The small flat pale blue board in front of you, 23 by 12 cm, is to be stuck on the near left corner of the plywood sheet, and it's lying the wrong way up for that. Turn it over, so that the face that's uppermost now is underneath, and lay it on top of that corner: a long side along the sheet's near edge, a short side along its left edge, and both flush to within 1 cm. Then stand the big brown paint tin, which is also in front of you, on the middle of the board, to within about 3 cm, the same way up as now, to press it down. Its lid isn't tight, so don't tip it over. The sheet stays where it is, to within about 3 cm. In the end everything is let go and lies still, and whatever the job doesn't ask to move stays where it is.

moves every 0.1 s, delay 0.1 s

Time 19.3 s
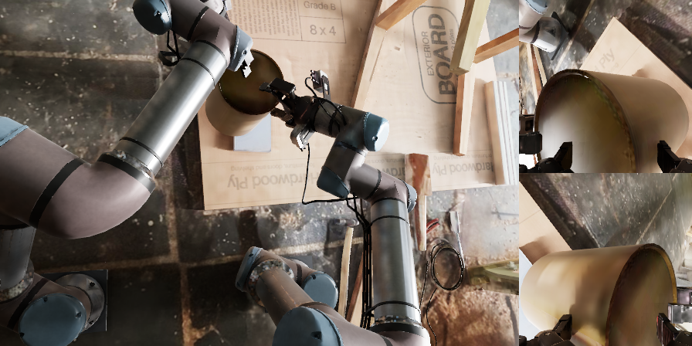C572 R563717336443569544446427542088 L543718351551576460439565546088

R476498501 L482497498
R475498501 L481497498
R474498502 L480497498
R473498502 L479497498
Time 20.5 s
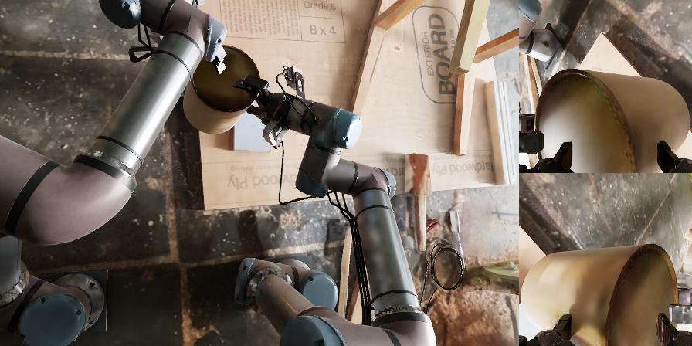C572 R546717337442569544446427543088 L527718352551576460439565546088

R473497502 L479498499
R473497502 L479498499
R477496502 L482497499
R477497502 L482498499
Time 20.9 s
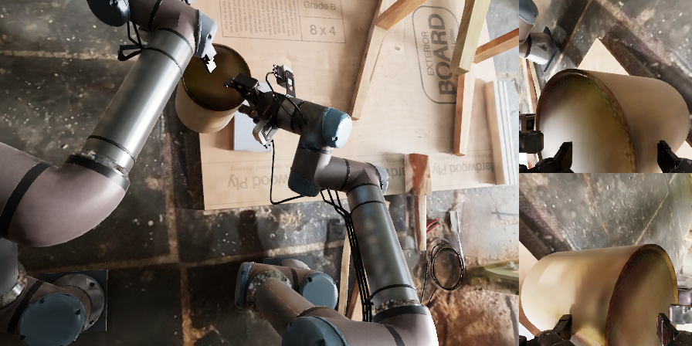C572 R541717337442569544446428543088 L521719352551576460439565546088

R477497502 L482498498
R476497502 L481498498
R474497502 L480498498
R474497502 L479498498
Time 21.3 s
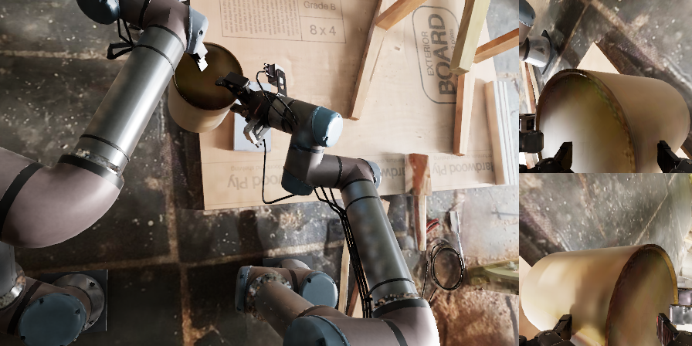C572 R535718337442569544446428543088 L516719352551576460439565546088

R474497502 L479499499
R474497502 L479499499
R477497502 L482499499
R478497502502499501500 L483499499
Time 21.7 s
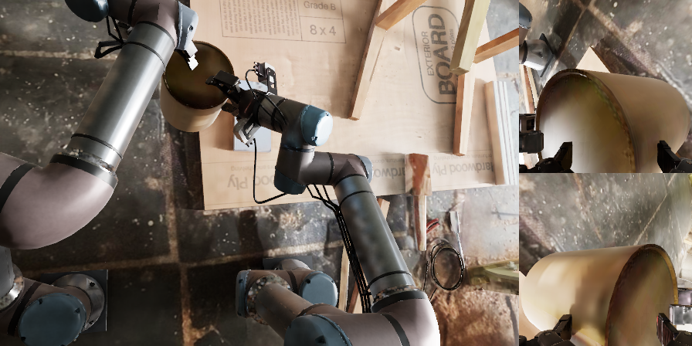C572 R530718337442569544446428543088 L511719352551576460440565546088

R480498502 L485499498
R481498502 L486499498
R483497502 L487498498
R484497502 L489498498
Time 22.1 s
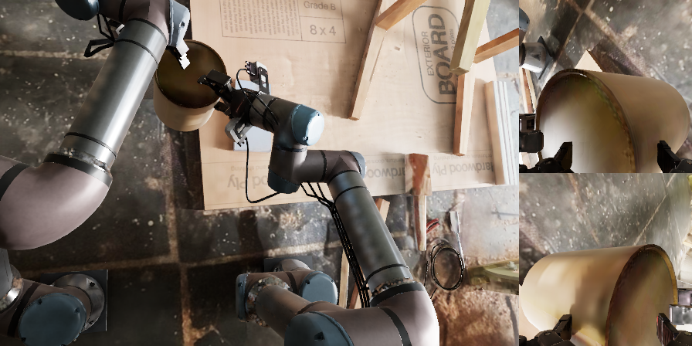C572 R525718337442569544446427542088 L506720353551576460440565546088

R485497502 L490498498
R486497502 L491498498
R487497502 L493498498
R489497502 L494498498
